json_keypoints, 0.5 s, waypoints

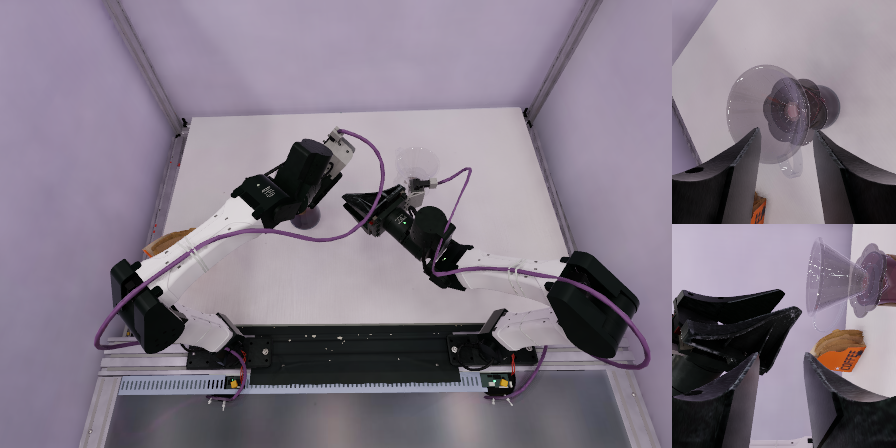R 268 12 248, 76 65 2, 6 -4 -100, 34. L 325 106 250, 79 -19 -58, -51 -72 -46, 41. Camera -171 23 939, 48 3 -87, -1 -100 -4
{"right": {"points": [176.8, -66.1, 245.7, 266.4, 12.9, 275.2, 269.6, 10.9, 221.2]}, "left": {"points": [230.1, 129.5, 319.0, 309.6, 84.1, 235.5, 341.0, 128.6, 263.9]}}

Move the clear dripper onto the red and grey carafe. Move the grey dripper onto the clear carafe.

{"right": {"points": [221.8, -208.5, 319.3, 316.6, -137.4, 283.2, 311.9, -180.3, 239.0]}, "left": {"points": [231.7, 129.8, 317.1, 312.7, 85.6, 234.2, 343.6, 131.1, 263.7]}}
